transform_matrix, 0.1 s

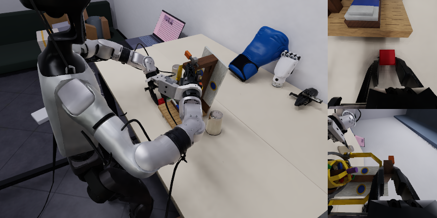R 329 -79 258, 47 86 21, 1 -24 97, 18. L 317 89 15, 3 -64 -77, -100 -7 2, 32. Camera -11 -546 585, 36 67 -65, 88 -48 -1
right matrix: -0.882 0.006 0.471 0.329 0.456 -0.238 0.858 -0.079 0.117 0.971 0.207 0.258; gripper: 0.018
left matrix: 0.063 -0.998 0.032 0.317 -0.764 -0.068 -0.642 0.089 0.643 0.016 -0.766 0.015; gripper: 0.032

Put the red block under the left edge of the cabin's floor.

right matrix: -0.881 0.012 0.473 0.328 0.456 -0.241 0.856 -0.080 0.125 0.970 0.207 0.257; gripper: 0.000
left matrix: 0.039 -0.999 0.029 0.321 -0.767 -0.048 -0.640 0.085 0.641 0.003 -0.768 0.016; gripper: 0.000
